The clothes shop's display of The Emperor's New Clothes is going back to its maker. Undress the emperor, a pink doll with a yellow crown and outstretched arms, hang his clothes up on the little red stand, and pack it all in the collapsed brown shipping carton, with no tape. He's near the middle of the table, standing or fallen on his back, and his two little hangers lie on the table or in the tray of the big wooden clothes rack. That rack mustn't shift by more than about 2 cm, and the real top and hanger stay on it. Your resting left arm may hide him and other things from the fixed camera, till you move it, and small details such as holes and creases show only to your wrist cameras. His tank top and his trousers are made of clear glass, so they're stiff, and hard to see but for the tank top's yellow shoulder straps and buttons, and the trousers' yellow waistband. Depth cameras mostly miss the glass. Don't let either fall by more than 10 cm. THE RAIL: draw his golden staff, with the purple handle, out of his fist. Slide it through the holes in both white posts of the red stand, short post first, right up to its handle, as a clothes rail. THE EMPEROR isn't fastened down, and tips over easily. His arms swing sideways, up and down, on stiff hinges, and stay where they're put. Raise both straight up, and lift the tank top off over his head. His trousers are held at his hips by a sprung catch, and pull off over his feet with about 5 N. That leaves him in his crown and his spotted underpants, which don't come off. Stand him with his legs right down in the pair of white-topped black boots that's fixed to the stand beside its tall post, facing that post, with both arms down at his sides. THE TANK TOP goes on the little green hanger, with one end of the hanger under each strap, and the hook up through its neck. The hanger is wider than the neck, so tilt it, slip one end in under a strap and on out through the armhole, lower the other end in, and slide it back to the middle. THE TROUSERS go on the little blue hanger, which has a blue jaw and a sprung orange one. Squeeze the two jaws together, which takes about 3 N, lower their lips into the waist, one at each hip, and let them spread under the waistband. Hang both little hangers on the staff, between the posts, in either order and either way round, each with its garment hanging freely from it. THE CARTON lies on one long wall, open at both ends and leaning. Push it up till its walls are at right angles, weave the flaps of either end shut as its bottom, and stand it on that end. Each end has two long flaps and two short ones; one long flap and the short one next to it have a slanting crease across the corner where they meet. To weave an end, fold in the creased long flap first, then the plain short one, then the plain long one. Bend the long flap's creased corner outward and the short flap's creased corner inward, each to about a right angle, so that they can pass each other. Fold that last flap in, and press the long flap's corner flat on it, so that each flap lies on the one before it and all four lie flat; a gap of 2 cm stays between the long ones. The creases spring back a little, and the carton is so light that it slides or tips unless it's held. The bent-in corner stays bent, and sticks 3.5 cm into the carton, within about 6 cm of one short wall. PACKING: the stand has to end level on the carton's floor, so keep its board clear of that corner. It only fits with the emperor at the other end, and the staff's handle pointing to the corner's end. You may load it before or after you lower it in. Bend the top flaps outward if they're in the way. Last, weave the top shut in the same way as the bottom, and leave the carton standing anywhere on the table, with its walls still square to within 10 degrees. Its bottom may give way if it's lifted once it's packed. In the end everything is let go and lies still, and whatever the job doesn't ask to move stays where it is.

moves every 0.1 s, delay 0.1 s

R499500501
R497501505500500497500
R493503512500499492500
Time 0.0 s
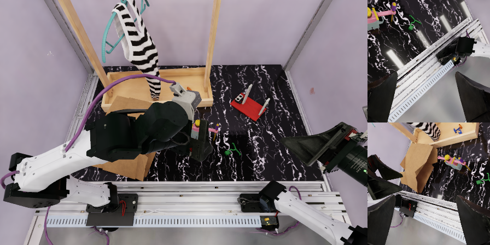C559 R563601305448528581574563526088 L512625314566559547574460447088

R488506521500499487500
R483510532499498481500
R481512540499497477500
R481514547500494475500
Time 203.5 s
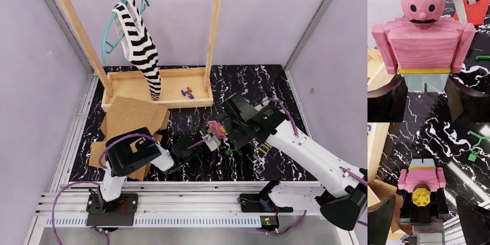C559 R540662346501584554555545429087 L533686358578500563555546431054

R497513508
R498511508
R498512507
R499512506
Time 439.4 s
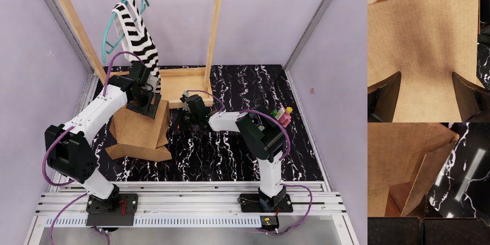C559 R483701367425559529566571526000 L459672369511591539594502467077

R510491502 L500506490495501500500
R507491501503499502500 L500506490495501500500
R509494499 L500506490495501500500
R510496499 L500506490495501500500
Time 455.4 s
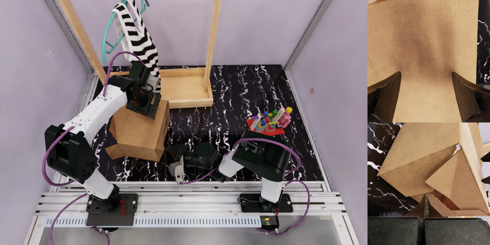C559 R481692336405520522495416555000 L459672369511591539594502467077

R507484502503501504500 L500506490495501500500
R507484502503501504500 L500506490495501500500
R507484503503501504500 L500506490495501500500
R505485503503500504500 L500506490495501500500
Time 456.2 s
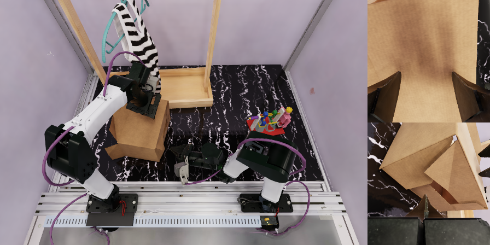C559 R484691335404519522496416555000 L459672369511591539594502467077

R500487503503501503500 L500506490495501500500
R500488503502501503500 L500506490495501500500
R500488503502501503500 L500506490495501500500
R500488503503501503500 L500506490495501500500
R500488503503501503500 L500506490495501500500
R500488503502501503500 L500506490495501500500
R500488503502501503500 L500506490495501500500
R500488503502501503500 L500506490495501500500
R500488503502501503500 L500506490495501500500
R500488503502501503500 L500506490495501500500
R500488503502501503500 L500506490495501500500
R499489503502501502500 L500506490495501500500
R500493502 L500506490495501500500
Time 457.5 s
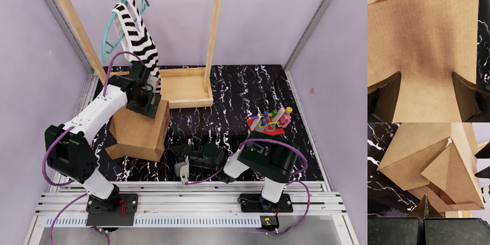C559 R484689335404517522497416554000 L459672369511591539594502467077

R500497502 L500506490495501500500
L500506490495501500500
R500501502 L500506490495501500500
R500501502 L500506490495501500500
R500501502 L500506490495501500500
R500501501 L500506490495501500500
R500502501 L500506490495501500500
R505500501499503500514 L500506490495501500500
R510498501497505500506 L500506490495501500500
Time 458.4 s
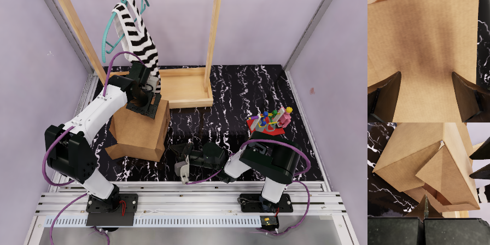C559 R484687335404516522499415553000 L459672369511591539594502467077

R522493500493510502506 L500499488495501500500
R532488500489515503500 L500492486495501500500
R540488501484519503505 L495483482499501499500
R544490501481521502505 L490474479505500497500
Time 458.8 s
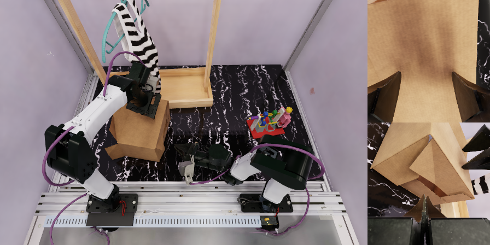C559 R489684335405514527504417555004 L459672369511591539594502467077

R533501502484517500500 L490474481506500497500
R535509501482518498500 L486469485515498494489
R538516501479519496500 L483466492522497492489
R532520499481515494500 L485474497520497493491
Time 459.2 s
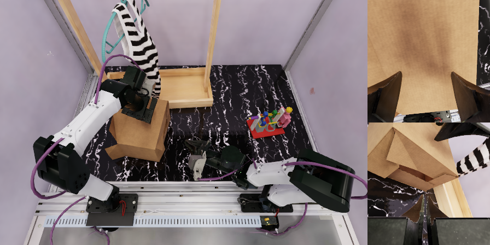C559 R500673335409508541521424561007 L456670361511592539595502467075

R535511498482516497507 L482469505524496492490
R538515498480517496507 L481466511528496491490
R532523498481515493505 L484473511523497493493
R536518497481516494500 L481469512525497490490
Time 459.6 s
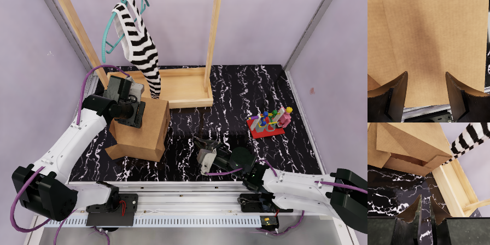C559 R511669335416510553535435567013 L448667355513584553596502474057

R539520498478518493500 L480465516527498488491
R532521498481515493500 L484472516523498489493
R535508499482516496506 L482470517522499486490
R538502500481518497506 L483467521523501483490
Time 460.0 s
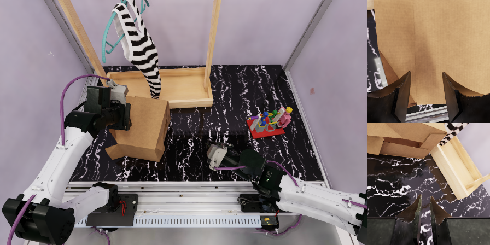C559 R521669334423517562545445570014 L441664355515574566598497481047

R531505500483515496505 L486472520519502485493
R537502499482517497500 L484472520518502483495
R540502498481518497500 L489470523518505481495
R534505499483516496500 L492473520516505484500
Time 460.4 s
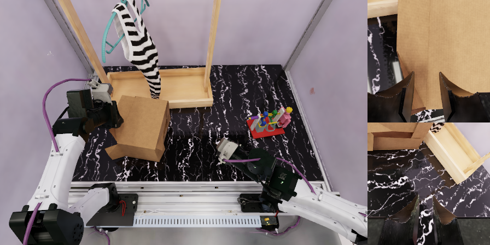C559 R530666334431523569555455570020 L433662357522565573598483486036

R538501498483517497506 L489477521514505483500
R541501497482518498506 L493479522513506481500
R535502498484515497505 L494480520512506484500
R537496496484516499500 L491482521510504482500
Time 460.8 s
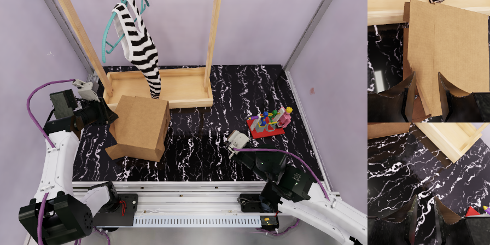C559 R540663334442531575567466566025 L428661361531556577593466487034

R538497494482516499500 L494481521509505480500
R531499494484513499500 L495480519509505483500
R533495492484513501500 L493481520508503482500
R534496490482513501500 L495478521509504481500
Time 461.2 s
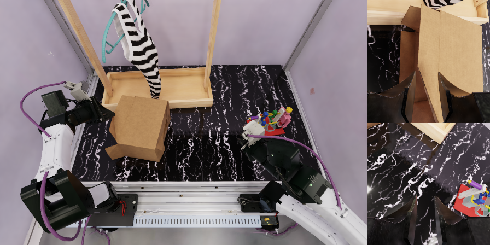C559 R552660335455539580578474556026 L424664365540551576585449489034

R527497490484510501500 L495476519510504485500
R529494490484511502505 L493480521507503483500
R527498488481509502505 L494480522507503481500
R523501490482508501500 L494477520508503485500
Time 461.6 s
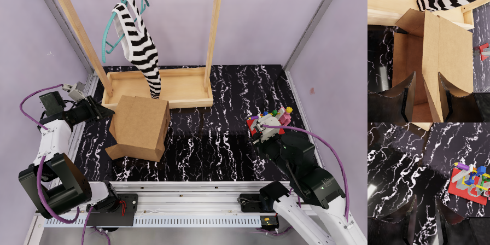C559 R562656334466546582587483545029 L423666368549545575575434491034

R525496491482508501500 L492479522507502484500
R519497489482504502500 L493477521507502484500
R519497490484504502500 L494476520508502487500
R517496491485503502500 L493478521507502487500
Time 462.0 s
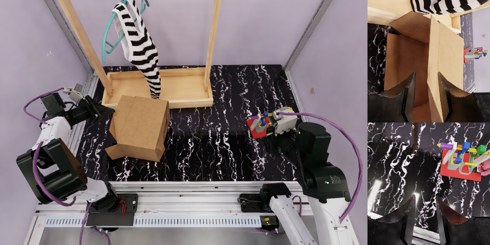C559 R574653333480555581595491530030 L423669371555539573561421496034

R510499490486499502500 L493477520508502488500
R511497491487500502500 L493478520507502488500
R509498493489500502500 L492478518507502490500
R506499493490499502500 L493477516508502491500
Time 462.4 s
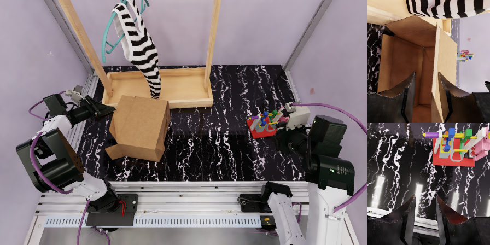C559 R580651332485563577597496522030 L423672374560534572549413501034

R503499494491498502500 L492476516508502493500
R504498495492499502500 L492477515509502494500
R504498496493499502500 L492479515508503494500
R504499496493499502500 L492479514508503495500
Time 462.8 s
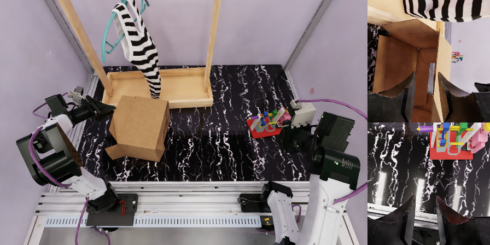C559 R583651331487566574598498519030 L423672376562531572541409503034

R503498496493499502500 L492479514508502495500
R502498497493498502500 L492479513508502496500
R500498497494498501500 L492478512509502498500
R498500497495497501500 L492478510509502499500
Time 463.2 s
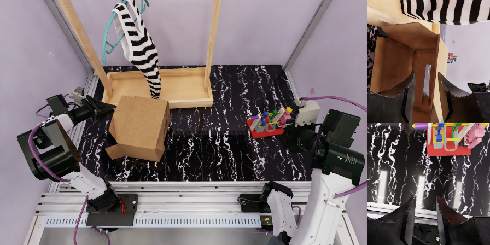C559 R585650331489569572599499516030 L423673378565528571534406506034

R497500497496497501500 L492477509510502501500
R497500497497497501500 L493477508510502501500
R497500498497497501500 L492477508511502502500
R497500498497497501500 L493478507510503502500
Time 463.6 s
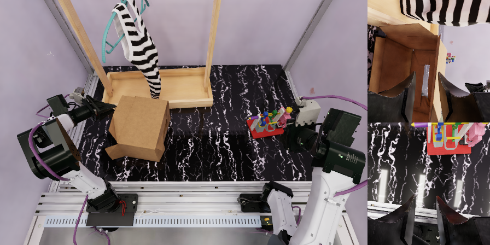C559 R585650331489569571599500516030 L423673379565527571532406507034

R497500498497497501500 L493478507510503502500
R497500498497497501500 L493479507510503502500
R497500498497497501500 L493479507510502502500
R497500499497497501500 L493480507510502502500
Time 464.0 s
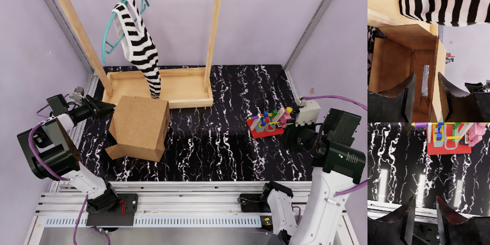C559 R585650331488570571599500516030 L423673379565527571532406506034

R498500499498498501500 L493479507510502502500
L493480506510502502500
L493480506509502502500
L493480506509502502500
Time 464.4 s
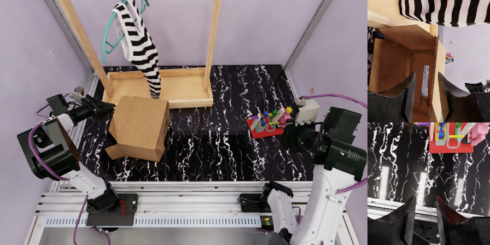C559 R585650330487571569598501518030 L422673379565526571532406506034

L493480506509502502500
L493480506509502502500
L493480506509502502500
L493480506509502502500
L494482505509502502500
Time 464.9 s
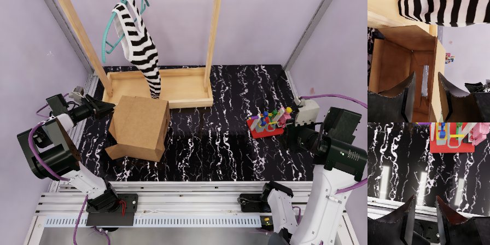C559 R585650330486571569598501518030 L422672379565526571532405504034

L496486504507502502500
L498492502505502501500
L500495501503501501500
L499496501
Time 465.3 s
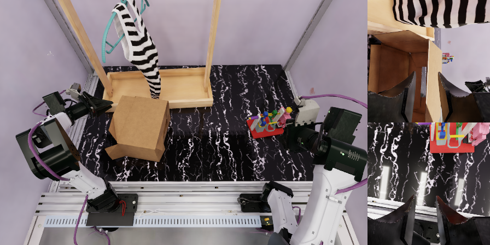C559 R585650330486571569598501518030 L421669380566522572533406499034

L499497501
L499497501
L506499503
L512502505
L520505508501501500500
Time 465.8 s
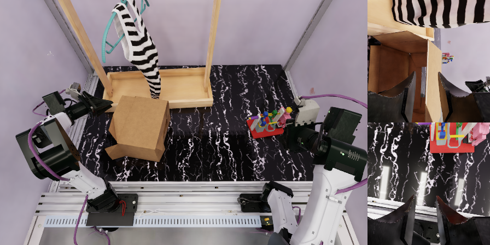C559 R585650330486571569598501518030 L421668381566521572533406498034

L526510507
L524513506
L518514506497498500495
L513513506497497500500
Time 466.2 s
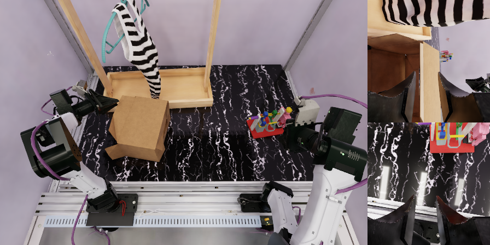C559 R585650330486571569598501518030 L428668383569519570532406494034

L511514506497497500500
L511516505496497500500
L512517504496497500500
L509516503496497500500
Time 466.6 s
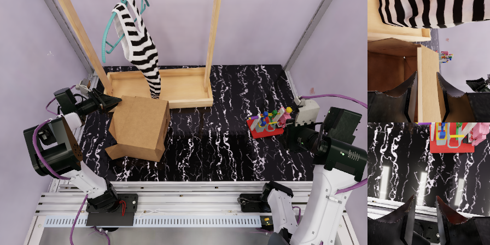C559 R585650330486571569598501518030 L430668384569518570532406493030

L508515502496497500500
L508515503496497500500
L508515502496497500500
L507515501496497500500
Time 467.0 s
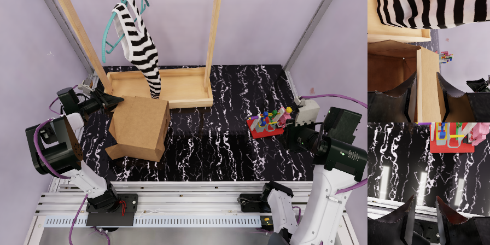C559 R585650330486571569598501518030 L432669385569518570532406492030

L505515500496497500500
L503514500496496500500
L503514500496497500500
L502514500495497500500
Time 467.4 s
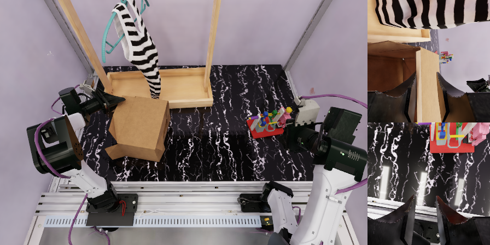C559 R585650330486571569598501518030 L433669386570518570532406492030

L502514500495497500500
L503513499496497500500
L503513499496497500500
L503513499496497500500
L503513499496497500500
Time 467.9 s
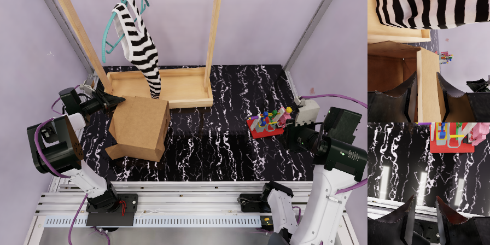C559 R585650330486571569598501518030 L433669386570518570532406493030

L503513499496497500500
L503513499496497500500
L503513499496497501500
L503514499495497501500
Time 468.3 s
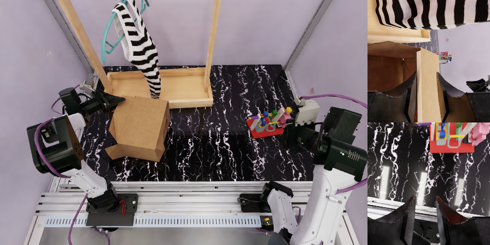C559 R585650330486571569598501518030 L433669386569518570532406492030

L503514499495497501500
L503514499495497500500
L503514499496497500500
L503513498496497500500
L503513498496497500500
L503513499496497500500
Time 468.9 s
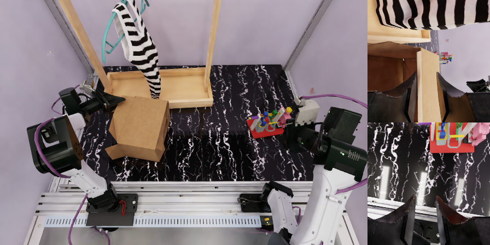C559 R585650330486571569598501518030 L433669386569518570532406493030

L503513499496497501500
L503513499496497501500
L503513499496497501500
L503513499496498500500
L503513499496498500500
L502511499496498500500
L502510499496498500500
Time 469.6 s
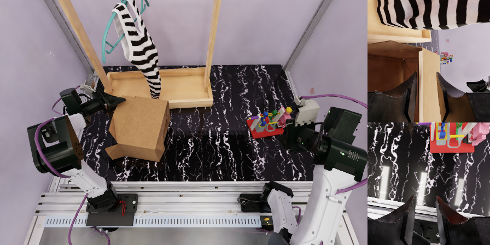C559 R585650330486571569598501518030 L433670386569518570532405493030

L502510499497498500500
L502510498497498500500
L502511498496498500500
L503512498496498500500
L502511499496498501500
L502511498496498500500
